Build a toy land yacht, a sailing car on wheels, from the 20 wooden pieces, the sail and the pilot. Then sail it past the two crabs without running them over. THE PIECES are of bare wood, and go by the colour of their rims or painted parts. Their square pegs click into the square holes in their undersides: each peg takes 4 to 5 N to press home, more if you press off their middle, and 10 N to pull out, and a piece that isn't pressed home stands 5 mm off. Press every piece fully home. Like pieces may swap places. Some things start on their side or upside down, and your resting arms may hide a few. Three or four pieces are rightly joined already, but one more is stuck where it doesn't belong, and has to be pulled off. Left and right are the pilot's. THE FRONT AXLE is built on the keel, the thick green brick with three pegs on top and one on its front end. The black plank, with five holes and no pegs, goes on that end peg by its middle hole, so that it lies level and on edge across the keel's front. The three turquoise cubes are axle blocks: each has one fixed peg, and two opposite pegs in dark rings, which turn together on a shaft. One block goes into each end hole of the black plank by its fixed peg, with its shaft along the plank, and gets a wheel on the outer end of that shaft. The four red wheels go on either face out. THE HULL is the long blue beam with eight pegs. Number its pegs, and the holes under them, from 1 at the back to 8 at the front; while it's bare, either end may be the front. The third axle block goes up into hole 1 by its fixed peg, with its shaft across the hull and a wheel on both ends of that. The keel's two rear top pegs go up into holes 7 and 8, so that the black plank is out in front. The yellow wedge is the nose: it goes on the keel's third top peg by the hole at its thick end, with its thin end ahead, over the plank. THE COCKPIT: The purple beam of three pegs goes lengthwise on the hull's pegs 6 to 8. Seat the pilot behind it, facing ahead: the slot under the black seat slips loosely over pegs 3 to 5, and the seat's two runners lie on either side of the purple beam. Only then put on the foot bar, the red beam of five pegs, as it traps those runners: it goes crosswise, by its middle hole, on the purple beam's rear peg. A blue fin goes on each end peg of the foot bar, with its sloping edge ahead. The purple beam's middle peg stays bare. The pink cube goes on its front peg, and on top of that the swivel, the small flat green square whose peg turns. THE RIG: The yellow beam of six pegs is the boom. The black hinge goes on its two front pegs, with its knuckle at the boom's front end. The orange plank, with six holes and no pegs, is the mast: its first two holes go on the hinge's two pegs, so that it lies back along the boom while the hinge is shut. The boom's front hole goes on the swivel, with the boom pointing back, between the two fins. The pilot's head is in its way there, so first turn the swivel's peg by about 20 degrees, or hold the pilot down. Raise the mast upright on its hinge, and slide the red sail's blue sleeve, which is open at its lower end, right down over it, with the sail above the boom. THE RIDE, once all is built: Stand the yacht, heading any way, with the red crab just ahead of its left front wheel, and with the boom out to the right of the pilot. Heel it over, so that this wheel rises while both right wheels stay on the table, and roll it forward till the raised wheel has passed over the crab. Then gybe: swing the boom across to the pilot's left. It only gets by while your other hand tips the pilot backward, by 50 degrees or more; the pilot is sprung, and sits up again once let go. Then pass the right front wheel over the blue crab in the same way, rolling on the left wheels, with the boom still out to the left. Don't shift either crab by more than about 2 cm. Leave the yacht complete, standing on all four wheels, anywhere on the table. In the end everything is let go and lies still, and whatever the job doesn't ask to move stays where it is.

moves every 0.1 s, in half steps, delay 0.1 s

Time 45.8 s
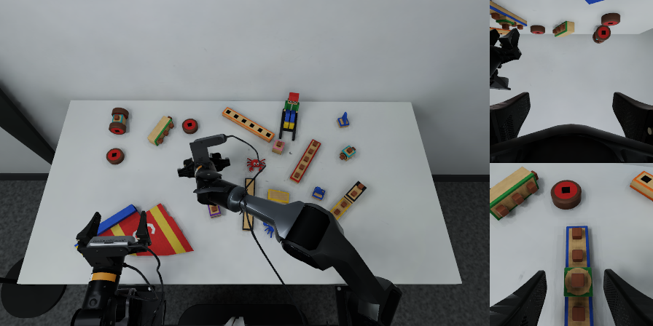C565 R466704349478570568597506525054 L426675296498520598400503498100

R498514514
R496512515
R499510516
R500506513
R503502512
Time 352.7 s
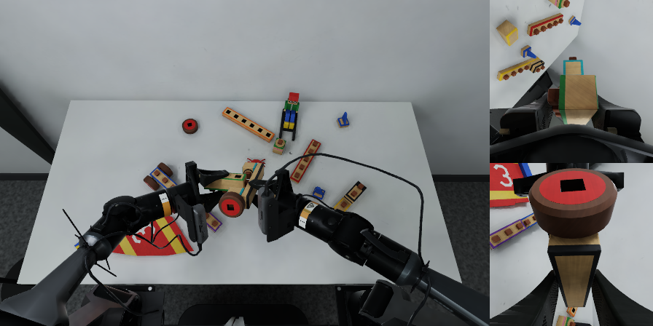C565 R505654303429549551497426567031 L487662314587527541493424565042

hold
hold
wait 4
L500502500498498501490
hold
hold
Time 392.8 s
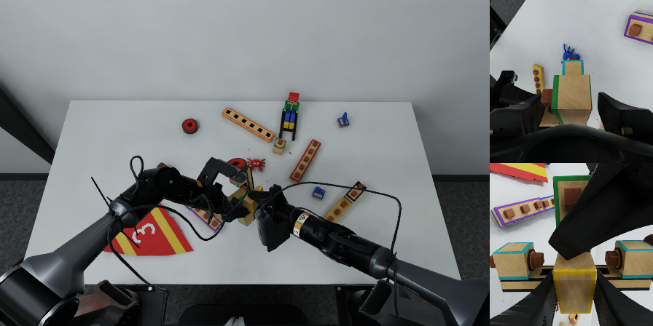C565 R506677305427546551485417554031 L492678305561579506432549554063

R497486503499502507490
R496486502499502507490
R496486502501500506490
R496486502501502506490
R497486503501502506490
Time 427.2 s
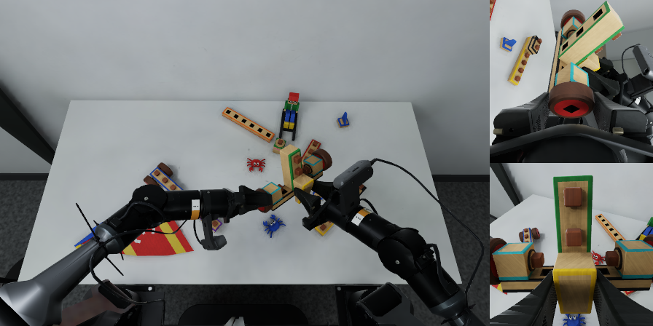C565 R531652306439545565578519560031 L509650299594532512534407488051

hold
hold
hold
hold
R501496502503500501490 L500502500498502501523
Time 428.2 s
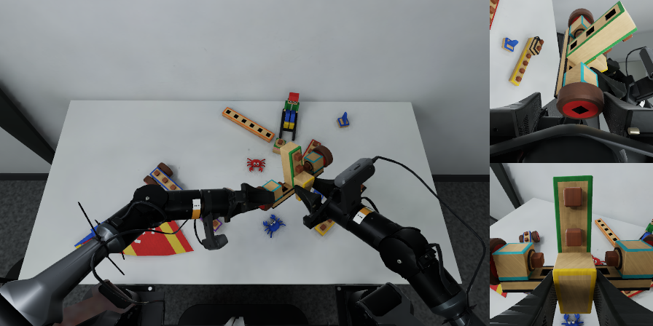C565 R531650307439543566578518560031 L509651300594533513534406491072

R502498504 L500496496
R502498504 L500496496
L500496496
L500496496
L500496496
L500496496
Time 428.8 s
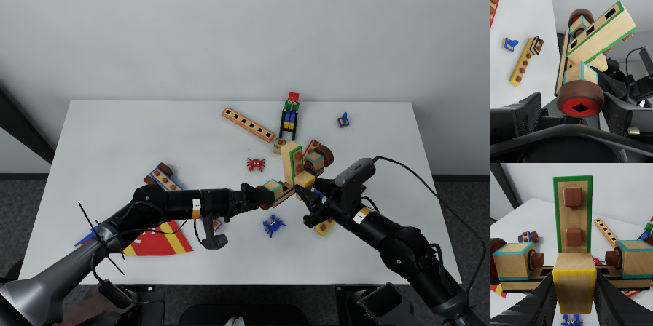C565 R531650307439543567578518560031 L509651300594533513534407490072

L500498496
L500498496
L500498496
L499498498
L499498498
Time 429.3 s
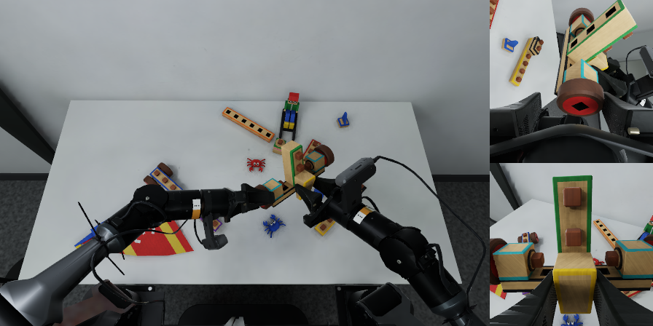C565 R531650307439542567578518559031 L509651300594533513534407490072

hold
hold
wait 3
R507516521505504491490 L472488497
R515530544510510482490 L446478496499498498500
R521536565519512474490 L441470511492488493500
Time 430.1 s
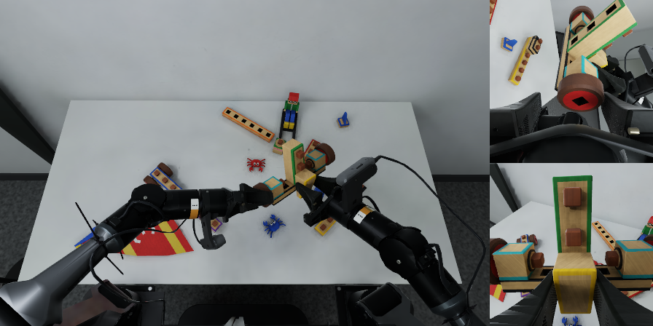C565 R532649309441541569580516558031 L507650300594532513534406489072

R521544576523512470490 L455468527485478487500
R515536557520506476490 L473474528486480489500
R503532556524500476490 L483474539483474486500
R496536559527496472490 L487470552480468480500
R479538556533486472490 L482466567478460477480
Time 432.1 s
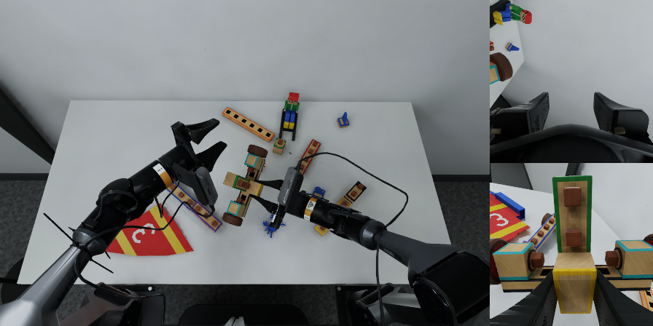C565 R507680312413529540532471590031 L483637332572512569475412541053

R481536438485472505490 L447498548471462471500
R491526460490482502490 L446502545471464469500
R499518478493492499490 L447504542470464468500
R505512491 L447508537470466468500
R507512497 L448510535470466468500
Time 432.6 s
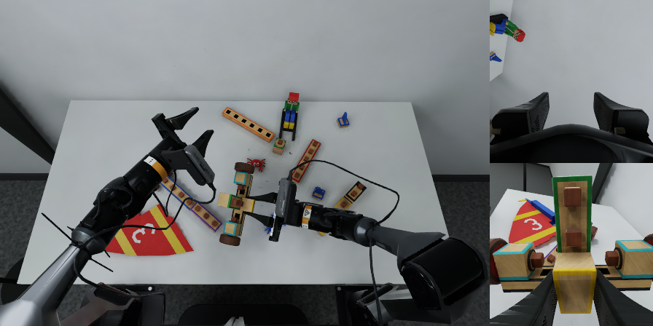C565 R504683304407528525518477596031 L474638340556514582449428547053

R506512499 L448512530470466468500
R506510499 L451516527470468468500
R506510499 L451518522470468468500
R506510499 L454522519470468468500
R506510499 L456524515469470466500
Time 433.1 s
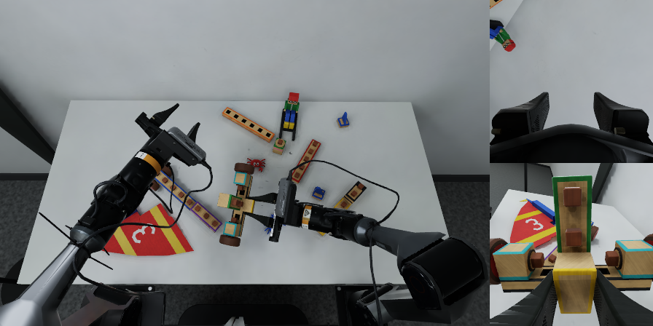C565 R504683304407528524518478596031 L464641344541520589426450545053

R506510499 L457526513469470466500
R506510499 L460528509469470466500
R506510499 L463528506469472466500
R504506500 L476520505478480477500
R503506501 L479520503479482479500
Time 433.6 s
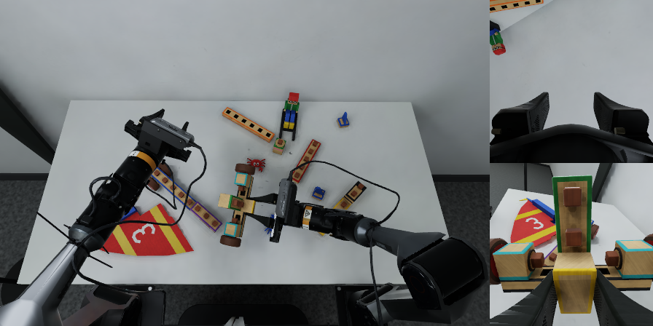C565 R504684303407528524518478596031 L457647345529531591410476537053

R503506501 L483518501482484480500
R503506501 L482518499481484478500
R503506501 L487512500486488484500
R503504501 L489512501487490486500
R503504501 L491512500488490488500
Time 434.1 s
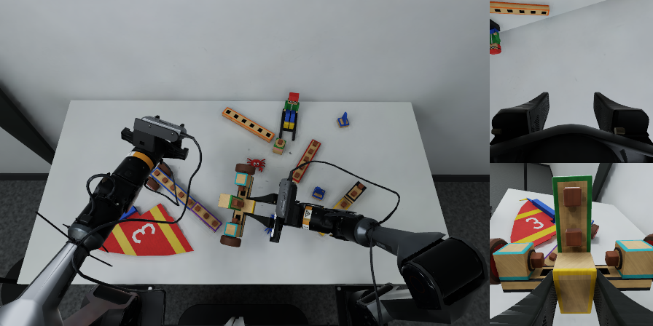C565 R504684303407528524519478596031 L454651344524538589405492529053

R503504501 L490514498485488487500
R503504501 L490514498484488485500
R503504501 L490512498487490486500
R500504500 L496508500492494493500
L498502501497496497500
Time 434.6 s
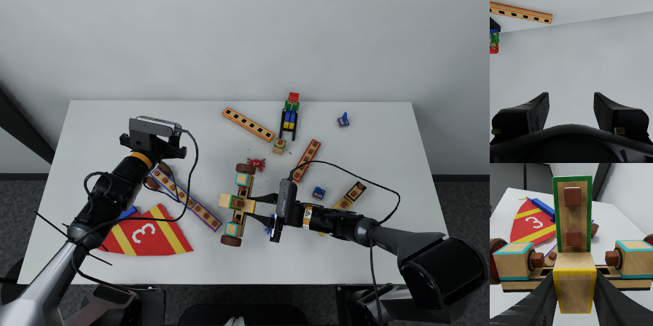C565 R505684304407529525519478596031 L452653343522543588403503523053

hold
hold
hold
L497514497489492490500
L494526492477486480500
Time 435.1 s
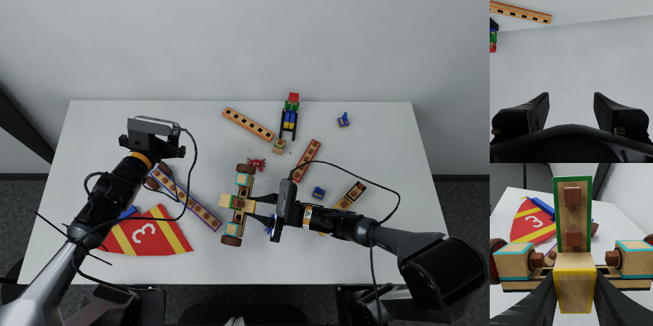C565 R505684304408529525519478596031 L452654343520544588402504520053

L493536485471480471500
L494538481467478467500
L497538479467478467500
L499538478466478465500
L504538476466478465500
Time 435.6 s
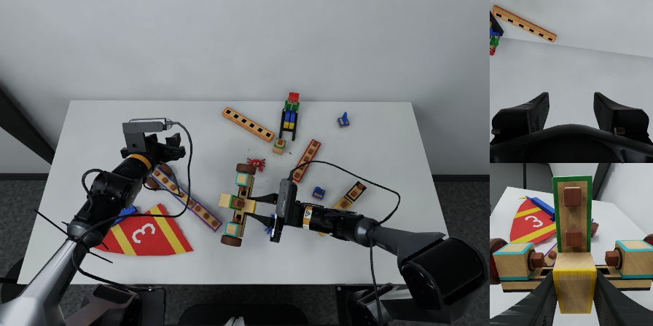C565 R505684304408529525519478596031 L451661340519557580403525505053

L505536473466478465500
L511536471466480465500
L513534470465480467500
L517532470465480466500
L521532469465480466500
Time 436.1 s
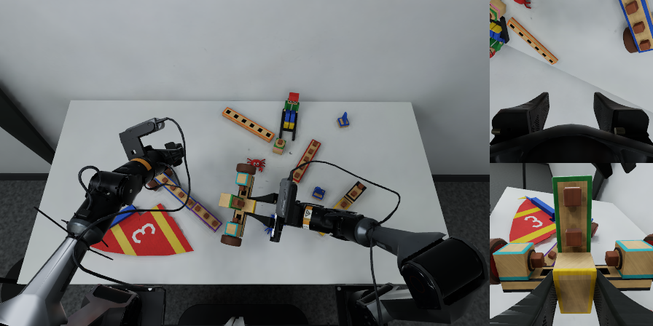C565 R505684304408529525519478596031 L453668334522569569412545483053

L524530467465482466500
L525528464465482466500
L529524463463484466500
L532522464463484466500
L535520462463484466500
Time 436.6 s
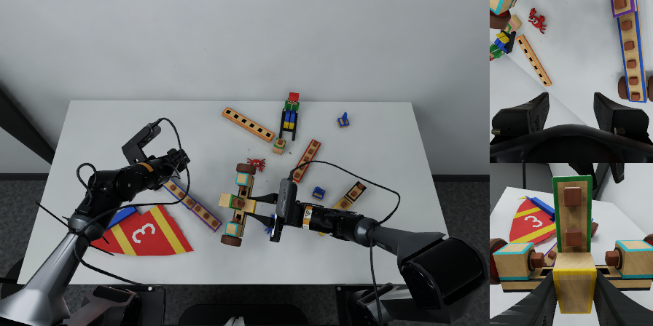C565 R505684304408529525519478596031 L458673327531578554428556460053

L537518461463484466500
L537514461461486467500
L539512460461486467500
L542508461461488467500
L543504460461488467500
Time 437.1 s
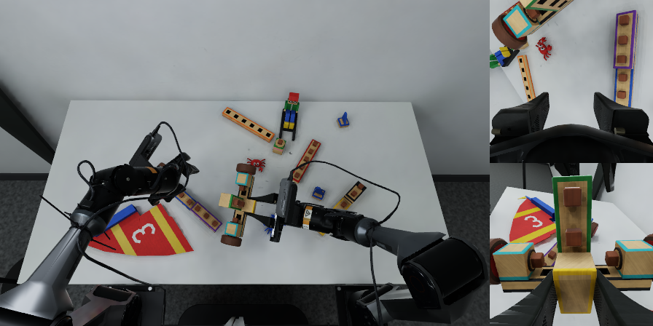C565 R505684304408529525519478596031 L465676319543582537446557438053

L543502460461488467500
L544498462461488467500
L544494462460490465500
L544494462458490466500
L544490462458490466500
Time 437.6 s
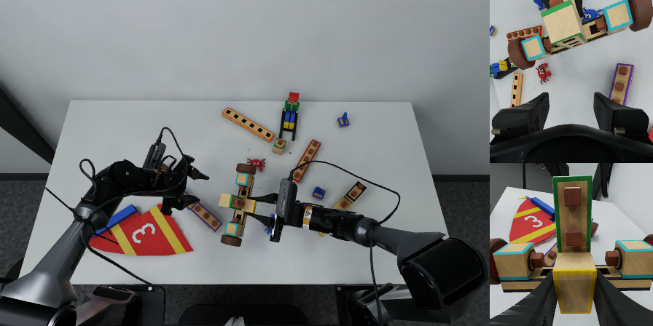C565 R505684304408529525519478596031 L472676313558578522465549420053

L542488463456492467500
L530492473470494477500
L526490475472496478500
L525490478473496479500
L524492476474496481500
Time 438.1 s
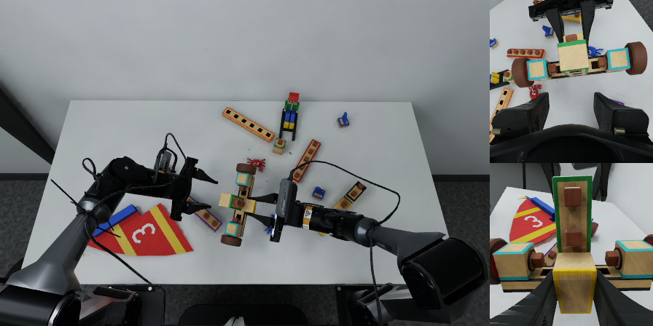C565 R505684304408529525519478596031 L479674309570571510477536409053

L523496478480498485500
L521500484483498488500
L522504486486500489500
L524504485487500491500
L525504482487502491500
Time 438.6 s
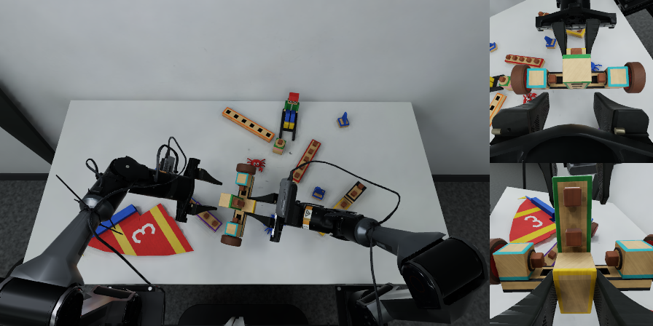C565 R505684304408529525519478596031 L482673308575566506483528405053

L520504486488502492500
L515502489491502495500
L510502489494502496500
L508500490
L507500490
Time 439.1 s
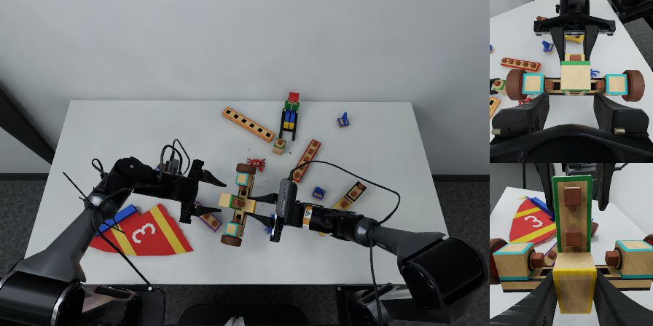C565 R505684304408529525519478596031 L484674307577564504484525404053

L507500490
L507500490
L505500491
L504500494
L502500495
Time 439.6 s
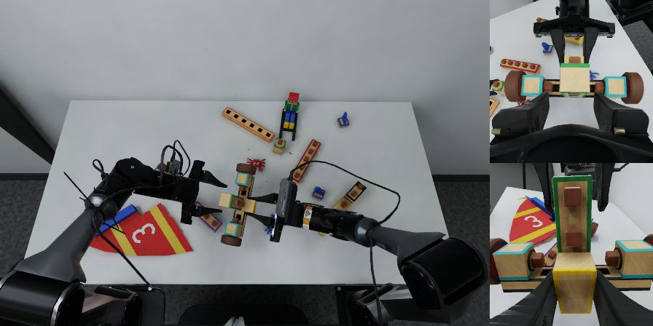C565 R505684304408529525519478596031 L484674307577564503484524404053

L502500495
L500500496
L500500496
L500500496
hold
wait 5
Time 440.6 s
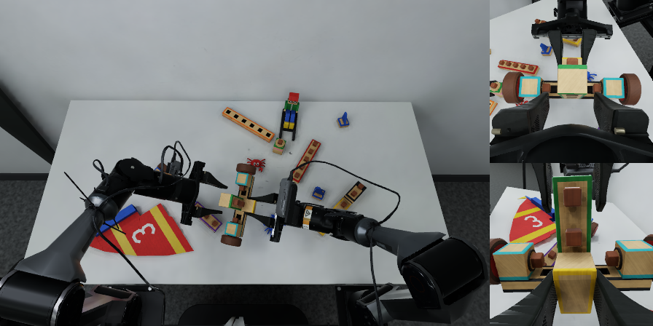C565 R505684304408529525519478596031 L485674306577563502483523404053

hold
L504494498501502502500
L506490495502504504500
L515496495
L521504497
L516504501
L513508509
L514508511
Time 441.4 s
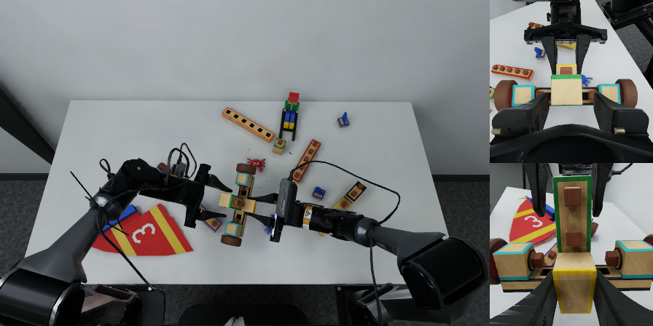C565 R505684304408529525519478596031 L487674304577564499480522405053

L513508509
L513508509
L513510509
L510508508
L508508507
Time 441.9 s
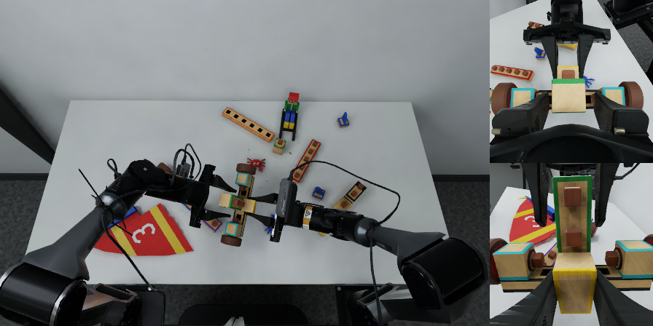C565 R505684304408529525519478596031 L490676304577564499480522405053

L508506507
L505504506
L502504505
L501502506
L501502506
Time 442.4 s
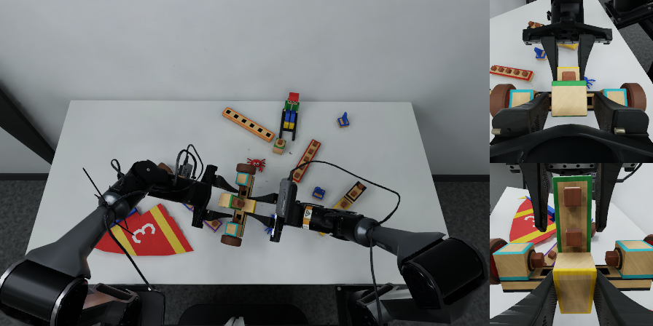C565 R505684304408529525519478596031 L491676304577564499480522405053

L501502506
L501502506
L501502506503498501463
L501502506503498501464
L501502506503498501478
L502502504503500501486
L500502504503500501486
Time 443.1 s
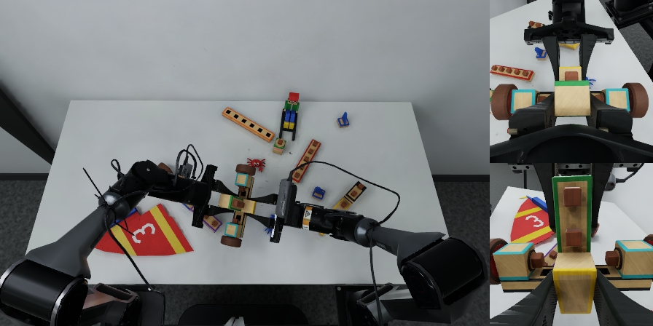C565 R505684303408529525519478596031 L491677305577564500481523405031

L500500504503500501486
L502500504
L500500504
L500500504
L502500504
L500500504
L500500504
L502500504
L502500504
L500500504
L500500504
L502500504
L502500504
L500500504
L502500504
L502500504
L500500504
L500500504
L502500504
L502500504
L502500504
L500500504
L500500504
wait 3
R502502499500500500523 L502494505504500500490
R503506501499500498523 L505490506504498498490
R502506499499500498515 L505490506
R504510500 L504488505
R506512499 L503486503
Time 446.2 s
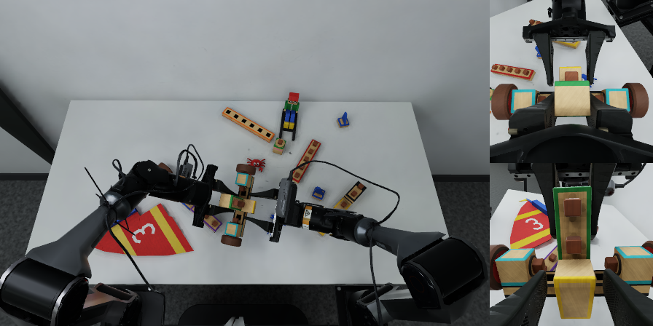C565 R504683304407528524519478596052 L491677305576565500481523405031

R506512499 L503486503
R504512500 L503486503
R504512500 L503486503
R506512499 L503486503
R506514499 L503488503
R506514499 L503490503
R506514499 L501492502
R506514499 L501492502
R506514499 L501492502
R505514498 L502492499
R504512498 L502492499
R504512498 L500492500
R505512498 L500492500
R504512498 L500492500
R504512498 L500492500
R504512498 L500492500
R504512498 L500494500
R504512498 L500494500
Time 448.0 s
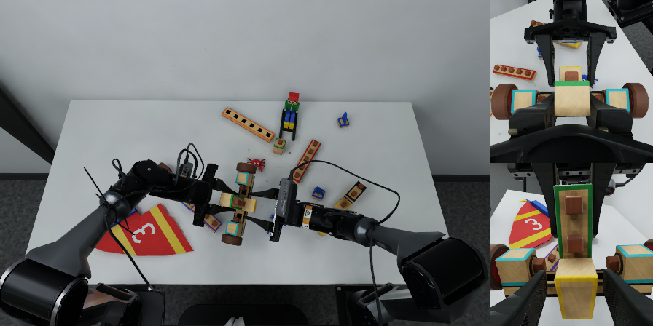C565 R504683304407528525519478596052 L491676305577564501481524405031

R504512498
R504510498
R503508497
R503508497
R503508497
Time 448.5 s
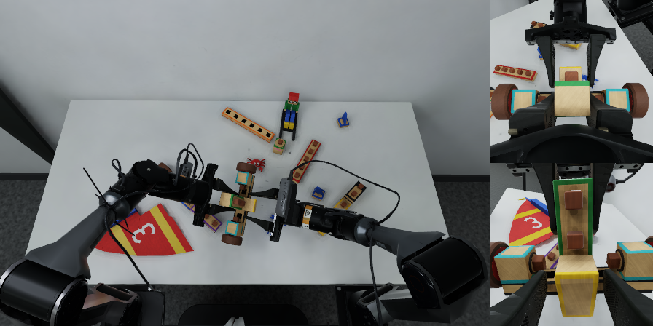C565 R505684304407528525519478596052 L491676305577564501481524405031

R503506497
R503506497
R503506497
R527498492 L478500519509496505490
R551490486 L455500540518492510490
R550488484 L455502540518492510490
R529492511501506493500 L444502545521492512490
R510498542501514488500 L437498549525490515490
R507502569503522483500 L425496558528488518490
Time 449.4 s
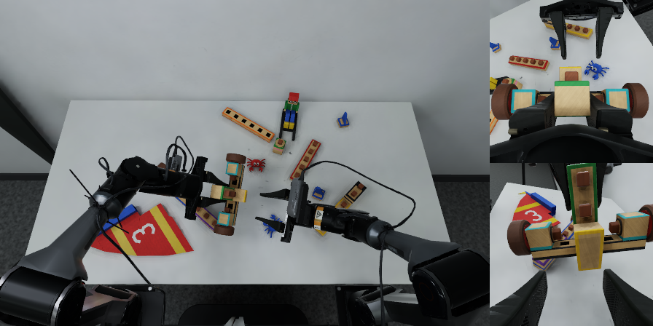C565 R512684304409532527520478595052 L485675311575566510486531406031

R503500556503518488500 L445498543523492516490
R497502556500520487500 L442498542521490517490
R490508564498522486500 L432494544522488519490
R486512579499526483500 L419490550527486521490
R485512577496528482500 L412490549529486524490
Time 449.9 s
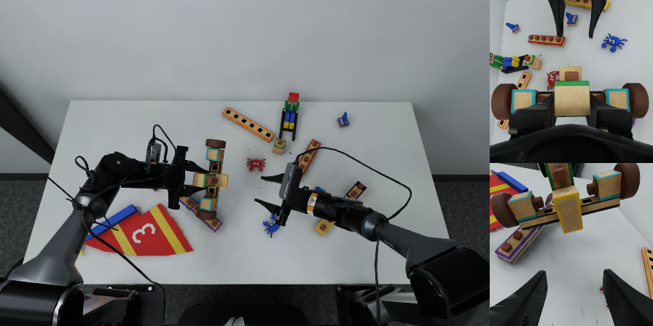C565 R511685317418541539530473592052 L473673319568569524489542410031

R484512571494528483500 L409492546527486525490
R483512565493528484500 L406492545526486528490
R488508545495520489500 L433496535519490522490
R485508535493518490500 L430496530517490523490
R482508532491520489500 L420498528517488523490
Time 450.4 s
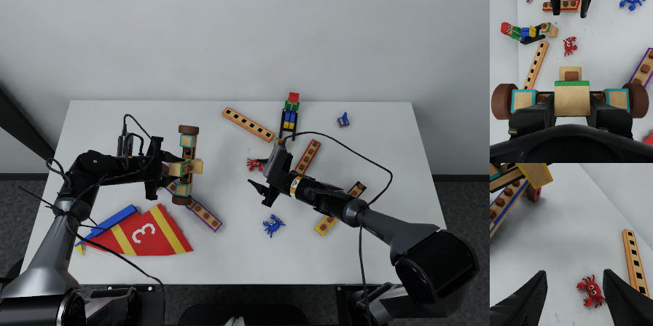C565 R507687330431552550542473586052 L459671325556573539490553416031

R477508537490522487500 L404496531519484527490
R486506526491518491500 L427498527514488522490
R482508519489518490500 L425502523513488523490
R476510515485520487500 L414506519510488526490
R472510515483520488500 L409508517510486526490
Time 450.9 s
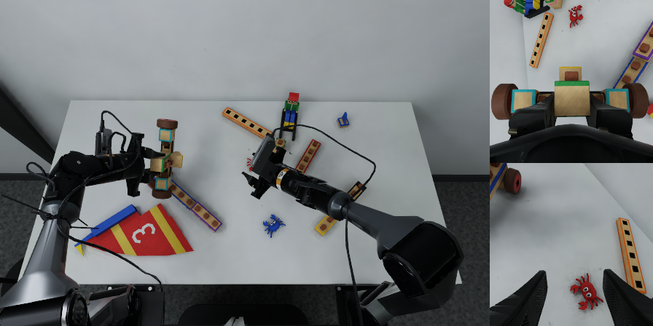C565 R503689336442560555550474582052 L446670328545576548490557419031

R466514502478524486500 L408512516508486527490
R458520490473526484500 L406516512505486526490
R450524468466526483500 L432514509505490520490
R448526449463524482500 L458510508505496515490
R450522433463518482500 L476508509503498512490
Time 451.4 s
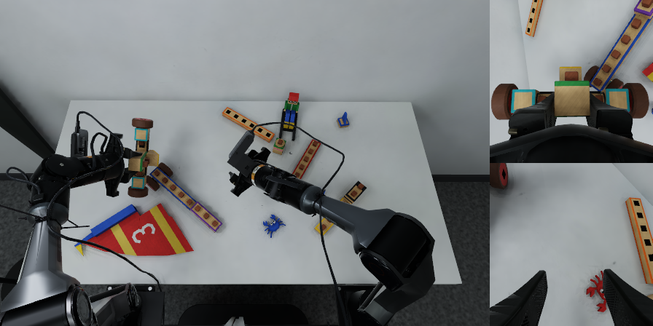C565 R494693335458575552561481577052 L432672329532579552490558419031

R453520425463514482500 L481508506502498508490
R463516433469512485500 L481508506502498508490
R467512427469508485500 L484506507503498507490
R468510420469506485500 L484506507503498507490
R467508414469504485500 L484506507502498508490
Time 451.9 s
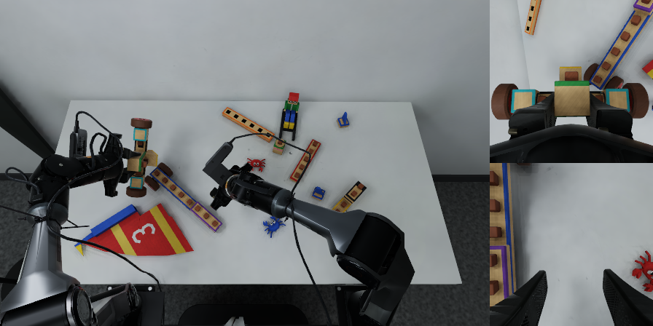C565 R484696323472589536566491575052 L432672329532579553489558419031

R469506413471502485500 L484508507502498508490
R475506421474500487500 L484506507503498507490
R481504430477500488500 L484506507502498505490
R484502441481500491500 L484506507502498505490
R490500458486500493500 L484506509502496505490
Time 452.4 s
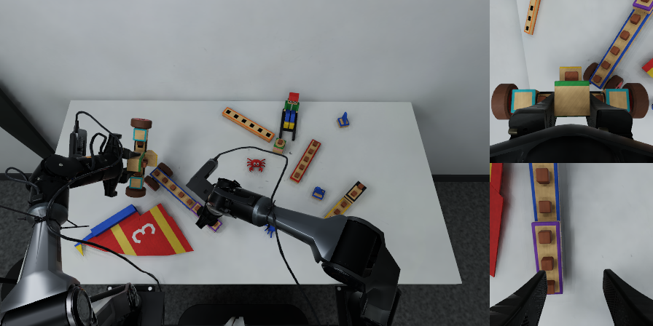C565 R478698308480596520566498575052 L431672329531579553488558419031

R491508471491500495500 L486506508502498505490
R493514479494500496500 L486506508502498505490
R493516484 L486506508502498505490
R493514484495500498500 L486506508502498505490
R493512485 L486506508502498505490
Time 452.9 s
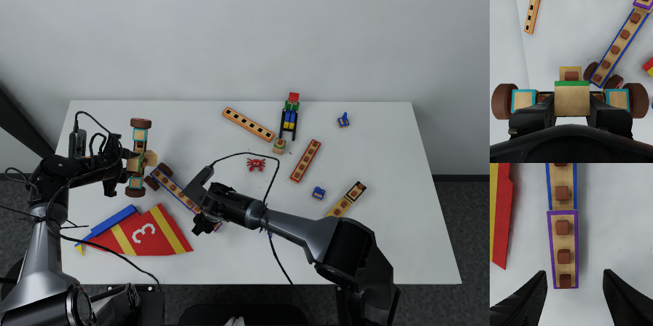C565 R477701304484598515566499575052 L431672329531579553488558420031

R492512486 L488506508502498505490
R491512484496500500500 L491506504
R492510486 L495506502
R491504491 L497506499
R492500493 L497506499
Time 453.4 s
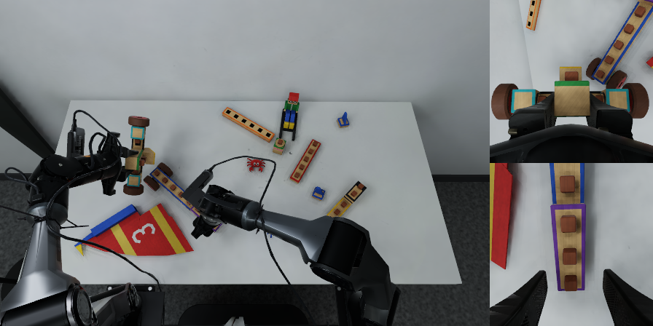C565 R477704303485598512566500575052 L430672330529579554488560421031

R493496494 L497506499
R493496494 L497508499
R493496494 L497506499
R493496494 L497506499
R493496494 L497506499
R493496494 L497506499
R494496496 L497506499
R495496498 L497506499
R496496500 L497506499
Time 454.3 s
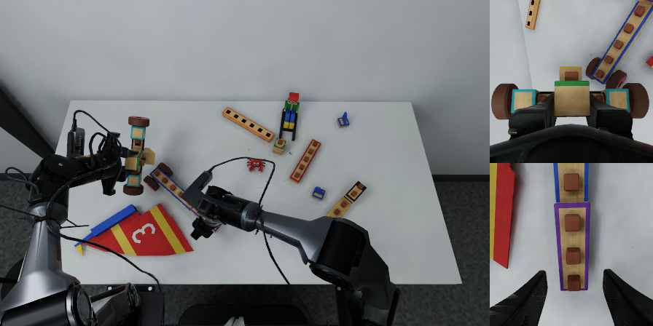C565 R476704302485598512566501575052 L430672330529579554488559420031

R496496500
R496496500
R496496500
R496496502
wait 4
R495514502
R491526504
R493524503
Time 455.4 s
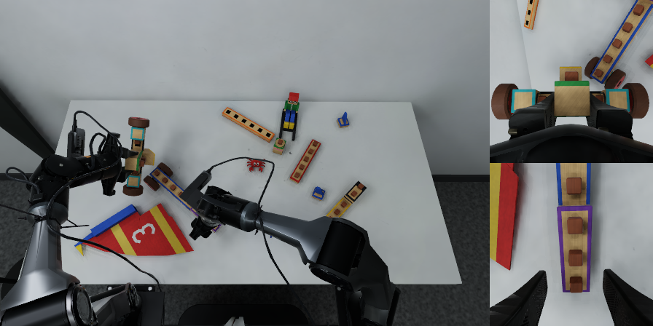C565 R475704302484598512566501575052 L430673330529579554487559420031

R495526502
R497522503
R497524503
R499524503
R502524504
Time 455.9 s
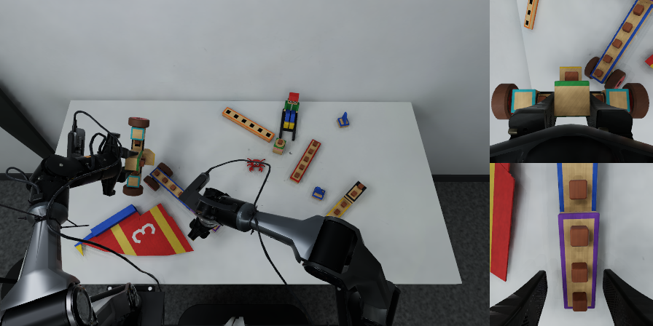C565 R473708303484598512566502575052 L430673330529579554487559420031

R503522503
R503522503
R505520502
R507516501
R509512500
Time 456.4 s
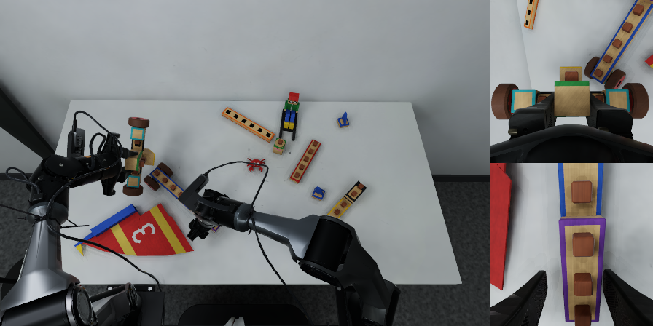C565 R472711303483598512566502575052 L430673330529579554487559420031

R509510500
R509510500
R509510500
R509510500
R509510500499500498464
R509508500499498498464
R504504500499498498479
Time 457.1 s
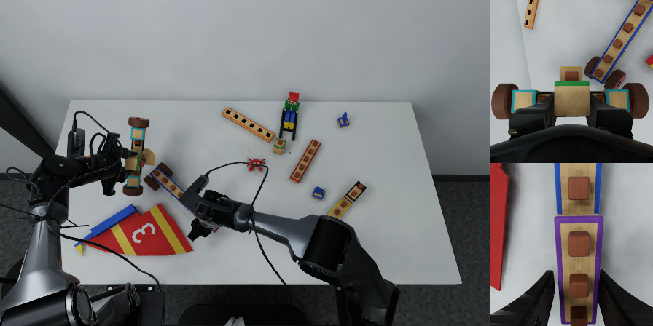C565 R473712303483598512566502575035 L430673330529579554487559420031

R504504498499498498486
R504504498499500498487
R504502498499500498487
R504502498
R504504500
R504504500
R504504500
R504504498
R504502498
R504502498
R504504498
R504504498
R504502498
R504502498
R504502498
R504502500
R504504500
R504502498
R504502498
R504502498
R504502498
R504502498
R504502498
R504502498
R504502500
R504502498
R502502499
hold
L500480504508498503490
L500460509519498507490
R499462494502494504490 L500428515533496509490
R494422487503490507490 L500400520545496512490
